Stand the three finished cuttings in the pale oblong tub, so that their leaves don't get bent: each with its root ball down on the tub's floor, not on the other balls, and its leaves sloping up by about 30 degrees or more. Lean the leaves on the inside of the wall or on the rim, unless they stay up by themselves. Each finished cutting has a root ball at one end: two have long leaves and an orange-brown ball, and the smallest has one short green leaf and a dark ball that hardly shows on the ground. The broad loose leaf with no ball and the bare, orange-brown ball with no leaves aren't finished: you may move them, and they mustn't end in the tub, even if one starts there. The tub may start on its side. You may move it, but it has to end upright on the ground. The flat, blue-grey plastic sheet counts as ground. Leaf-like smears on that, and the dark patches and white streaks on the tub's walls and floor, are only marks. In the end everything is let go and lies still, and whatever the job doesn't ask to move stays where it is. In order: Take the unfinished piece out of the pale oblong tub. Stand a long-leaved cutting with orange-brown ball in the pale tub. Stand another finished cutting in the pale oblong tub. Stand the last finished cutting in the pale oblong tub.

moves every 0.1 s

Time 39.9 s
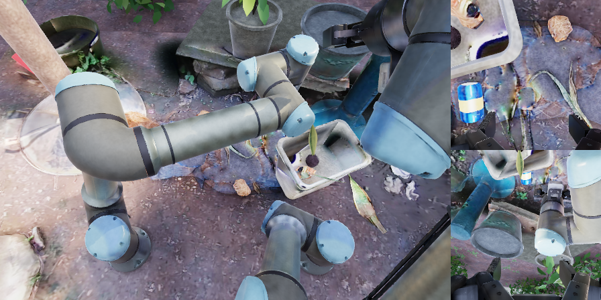C560 R559579353507570571401513497074 L539686389493599511401494487087

L435521543518486502500
L437526543518486502500
L438528542518486503500
L440534541518485504500
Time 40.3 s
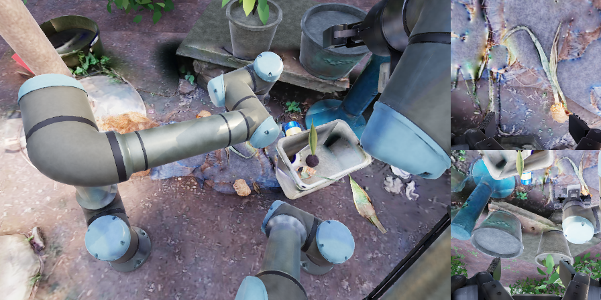C560 R559579353507570571401513497074 L516696404486594531405496469087

L442538539518484505500
L446547536519483507500
L451553533520483508500
L462559525519484509500
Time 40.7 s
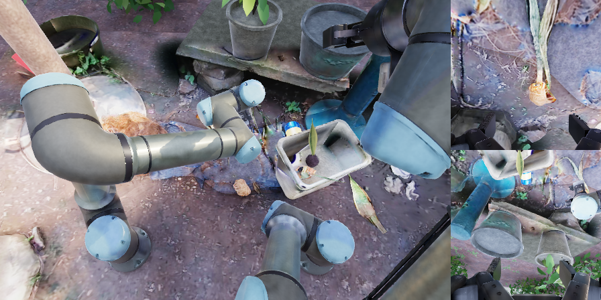C560 R559579353507570571401513497074 L497712416470582548414498449087

L471560519518485509500
L483547511513489507500
L490535508509492505500
L496516503504496502500
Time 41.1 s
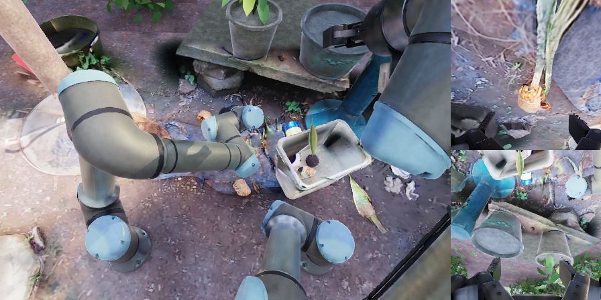C560 R559579353507570571401513497074 L490728421456571555422500438087

L499508501502498501500
hold
hold
hold
L497506504
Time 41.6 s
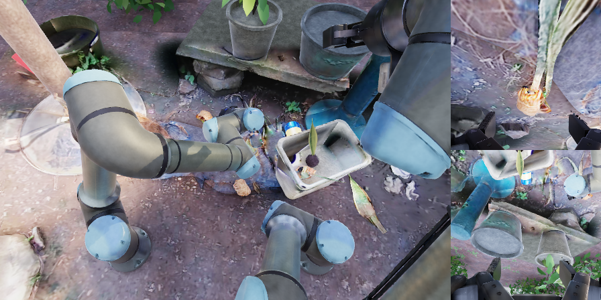C560 R559579353507570571401513497074 L490729421456571555422500437087

L493511508
L485523516
L480529521
L480530521
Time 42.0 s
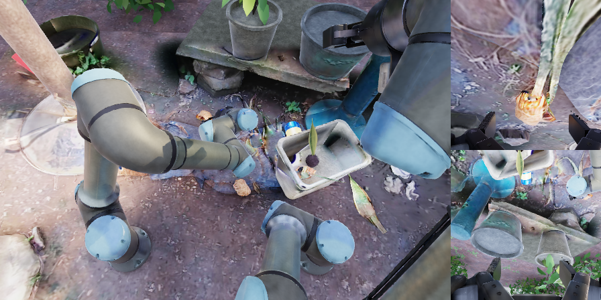C560 R559579353507570571401513497074 L485737426456571555422501437087

L483525518
L488519514
L489517513
L494510507500500501460
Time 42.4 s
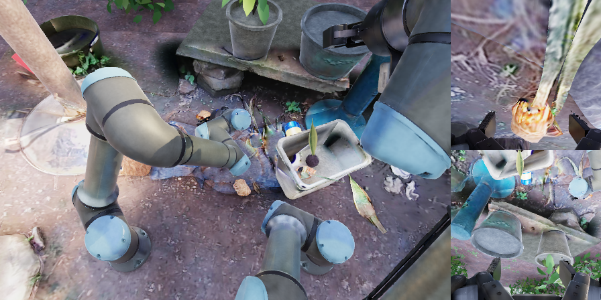C560 R559579353507570571401513497074 L481744431456571555422500437087

L497505504500500501460
L499500501500500501460
L500500501500500500460
L500500500500500500460
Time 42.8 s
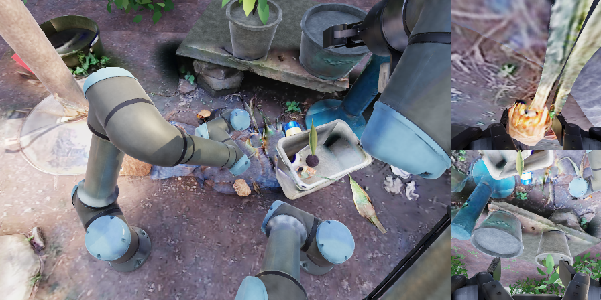C560 R559579353507570571401513497074 L480744432455570555422500437053

L500500500500500500460
L500500500499500500460
L500500500499500500460
hold
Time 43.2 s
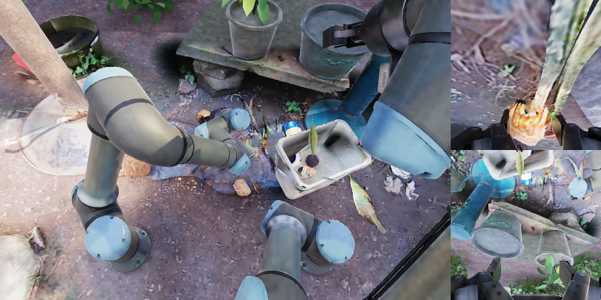C560 R559579353507570571401513497074 L480744432455571555422500437052

hold
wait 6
L499491500
L498482500
L502464498499500497490
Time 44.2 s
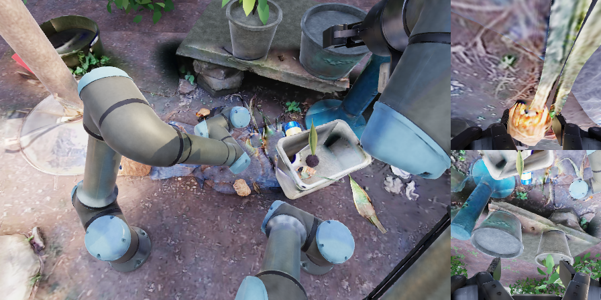C560 R559579353507570571401513497074 L480740432455571555422499437052

L505454496497500494490
L512439493493499490490
L516432491490499488490
L524427486489498486490
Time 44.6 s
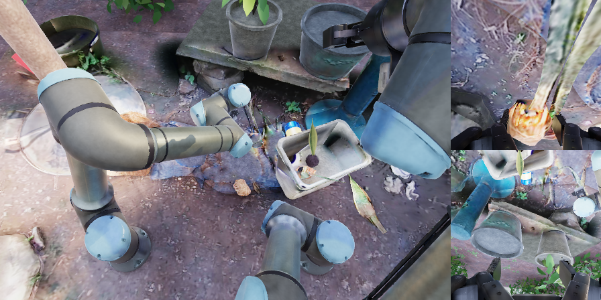C560 R559579353507570571401513497074 L485719429464581547423503436052

L528430482489499485490
L536435477489498485490
L541439475489498485490
L548444471489497486490
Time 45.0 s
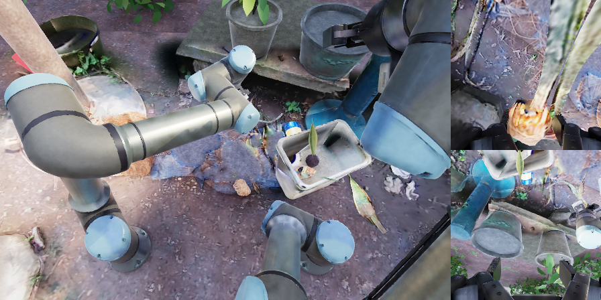C560 R559579353507570571401513497074 L495698422477591536425508434052

L552448469489498486490
L556454466489498486490
L558458465490497486490
L561464463490497487490
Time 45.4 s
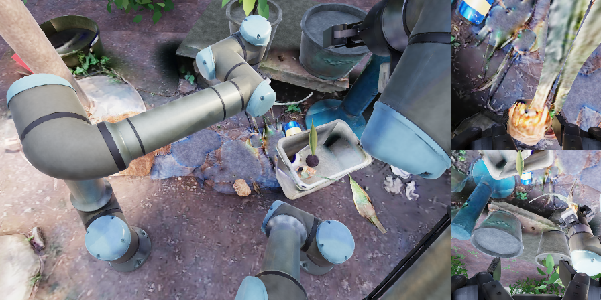C560 R559579353507570571401513497074 L518678409496598521430512430052

L563468462490497487490
L564474461489497487490
L566477460489497487490
L567483460489497487490
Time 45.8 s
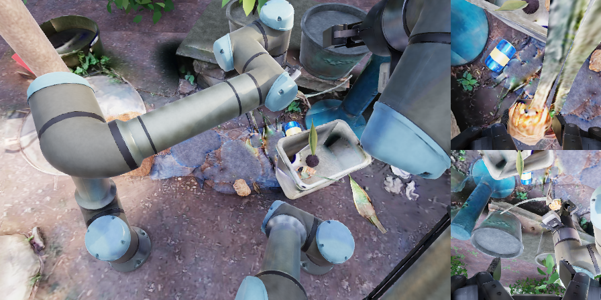C560 R559579353507570571401513497074 L541669395511599508435514425052

L568486459489496487490
L568491459489496488490
L569495458489496488490
L569502458491496489490
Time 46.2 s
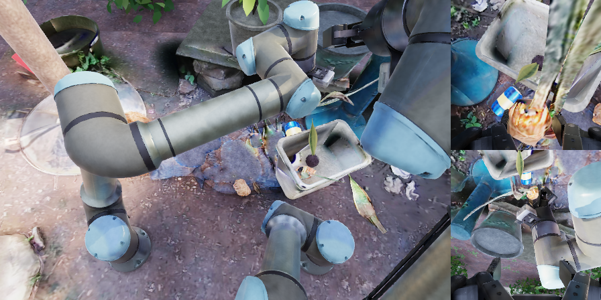C560 R559579353507570571401513497074 L562665383525597497440513421052

L569506459492495490490
L568513460494495492490
L567519460495495493490
L560526463498496496490
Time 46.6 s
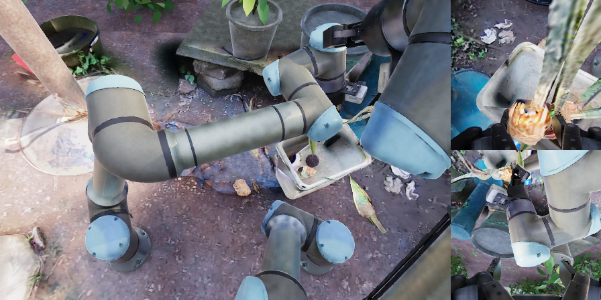C560 R559579353507570571401513497074 L590670367537592491447513416052

L554528467499496497490
L538524477500497499490
L528518484500497499490
L513509492
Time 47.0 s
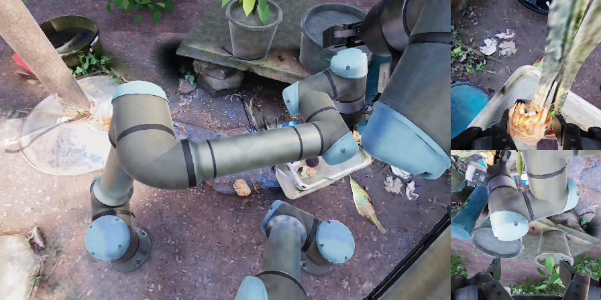C560 R559579353507570571401513497074 L603677359539592492451514414052

L507505496
hold
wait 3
L501511499
L500520500
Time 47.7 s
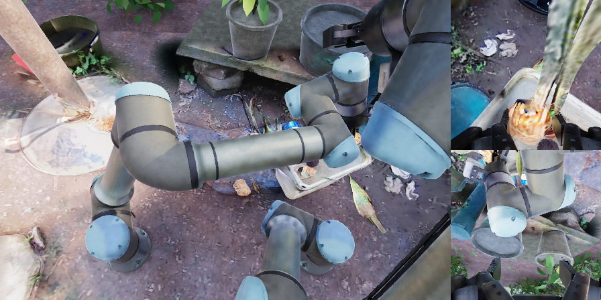C560 R559579353507570571401513497074 L604680359539592492451514414052

L500542500
L500555501
L500568501
L500568501
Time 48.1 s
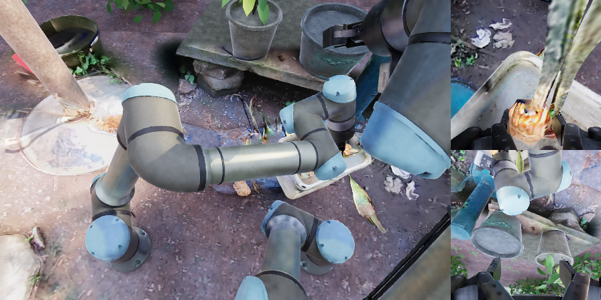C560 R559579353507570571401513497074 L604699359539592492451514414052

L500557501
L499543501
L499528501
L499523501
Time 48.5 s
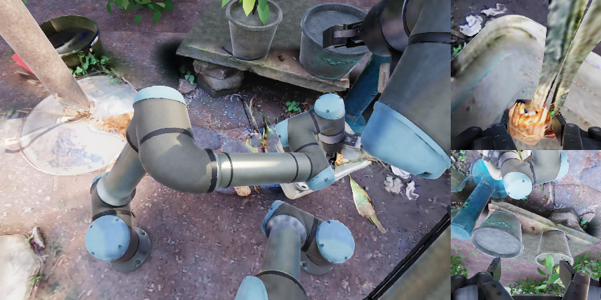C560 R559579353507570571401513497074 L604714359539592492451514414052

L500513501
L499506501
L499501501500500500514
L499501501500500500512
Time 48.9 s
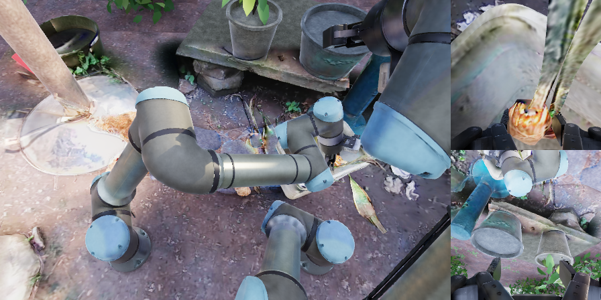C560 R559579353507570571401513497074 L604716359539592492451514414054

L499500501500500500512
L499500501500500500508
hold
hold
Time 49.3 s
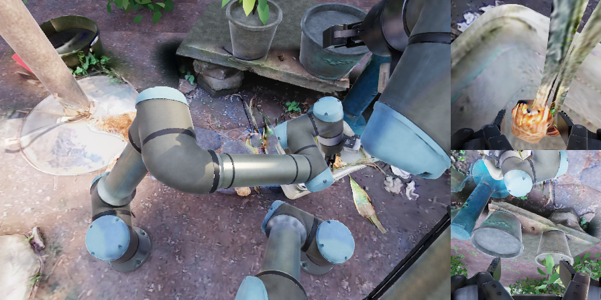C560 R559579353507570571401513497074 L604716359539592492451514414064

hold
hold
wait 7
L496491501
L492482501
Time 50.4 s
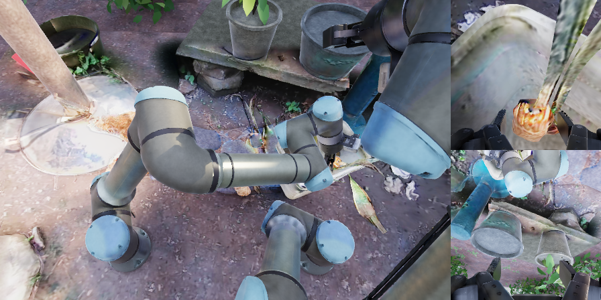C560 R559579353507570571401513497074 L603714359539592493451514414064

L486466502
L483456503
L479439504
L478429504
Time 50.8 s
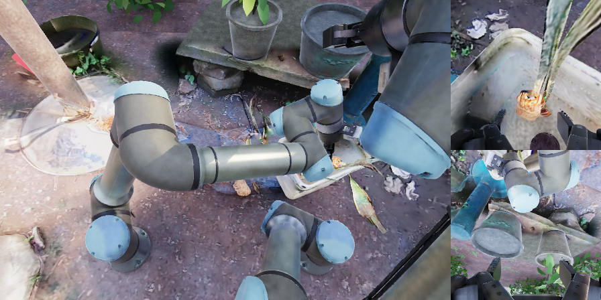C560 R559579353507570571401513497074 L597697360539592492451514414064

L474424509
L472425513
L466447535
L463469553
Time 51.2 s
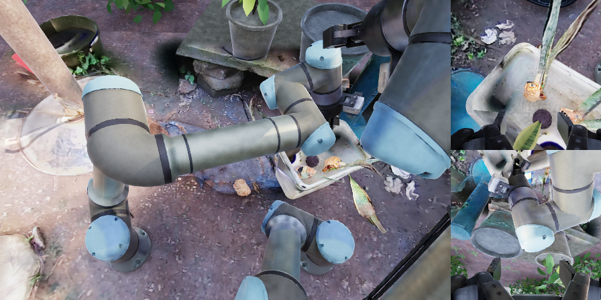C560 R559579353507570571401513497074 L586674368539592492451514414064

L462491565
L465495562
L474500547
L482501534
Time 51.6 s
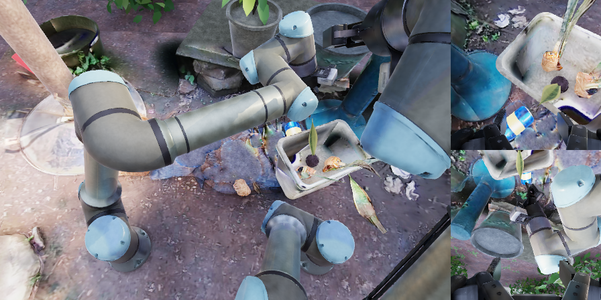C560 R559579353507570571401513497074 L574672388540592493451514414064

L492501515
L497501507
hold
hold
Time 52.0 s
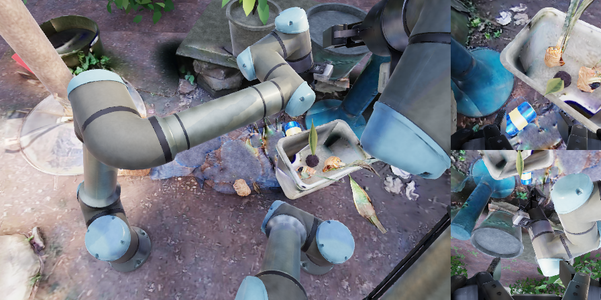C560 R559579353507570571401513497074 L572672391540592493451514414064

hold
hold
hold
hold
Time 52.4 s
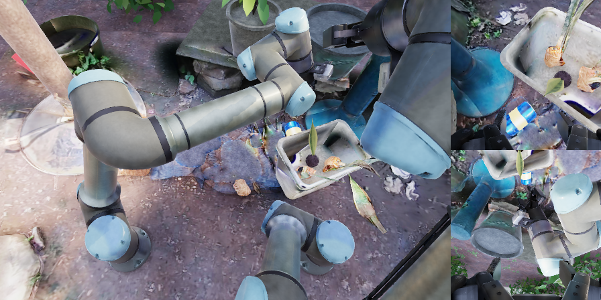C560 R559579353507570571401513497074 L572672391539592492451514414064

hold
hold
hold
hold
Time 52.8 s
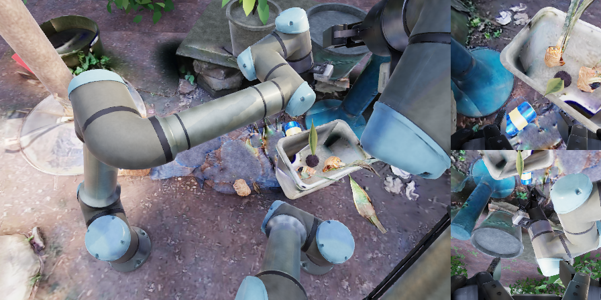C560 R559579353507570571401513497074 L573673391539592492451514414064

hold
hold
hold
hold
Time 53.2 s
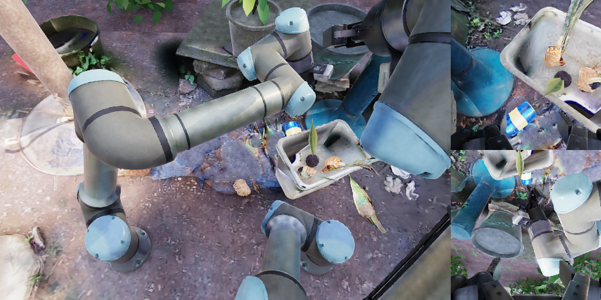C560 R559579353507570571401513497074 L573673391539592492451514414064

done
